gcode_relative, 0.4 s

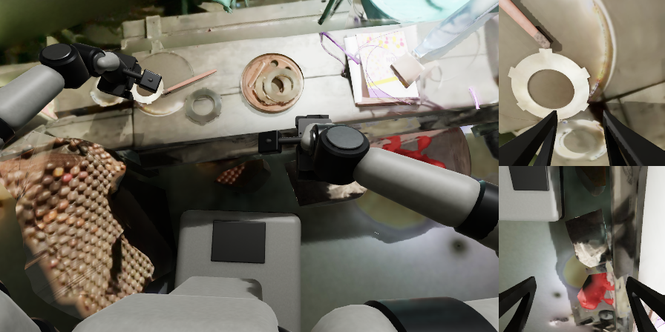R 297 -184 137, -1 1 -100, 100 -1 -1, 89. L 497 265 55, 1 0 -100, -96 27 -1, 45. Camera 145 -76 744, 20 3 -98, 1 -100 -3

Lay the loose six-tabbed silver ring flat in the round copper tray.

T2 G91 G1 X0.0 Y-0.4 Z-8.6 A0.0 B0.0 C0.0 S46.0
